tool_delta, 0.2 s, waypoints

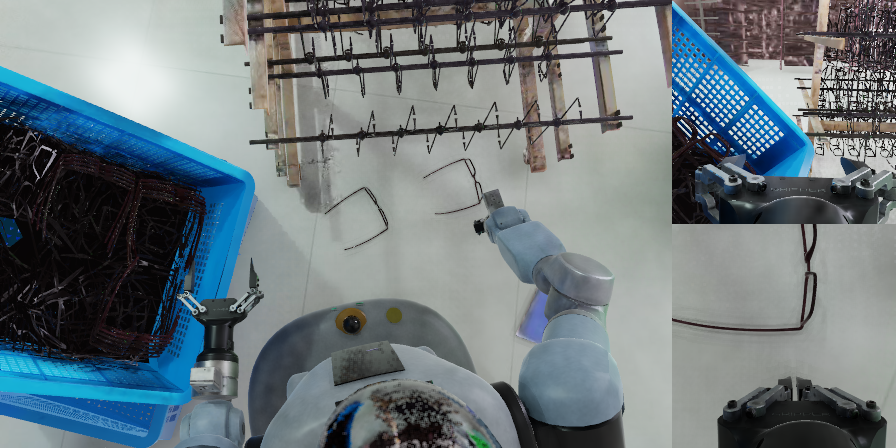R 426 1506 245, 9 98 19, 95 -14 29, 6. L -207 966 90, -4 27 96, 100 0 4, 104. Camera 1525, 0 99 16, 100 0 0

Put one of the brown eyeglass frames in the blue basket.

R515503492497506499534
